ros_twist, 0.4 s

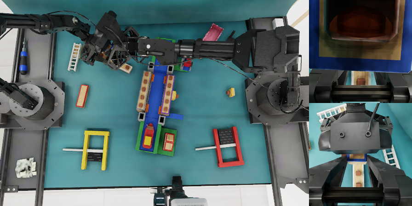R 178 158 145, 35 62 -71, 86 -50 -1, 30. L 200 199 19, -23 -43 -87, -88 47 0, 31. Camera -164 7 800, 21 0 -98, -2 -100 0

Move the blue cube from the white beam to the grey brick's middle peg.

right_twist: {linear: {x: -0.001, y: -0.001, z: -0.008}, angular: {x: 0.00, y: 0.00, z: -0.01}}
right_gripper: {position: 0.016}
left_twist: {linear: {x: 0.000, y: -0.001, z: 0.001}, angular: {x: -0.01, y: -0.02, z: 0.00}}
left_gripper: {position: 0.016}
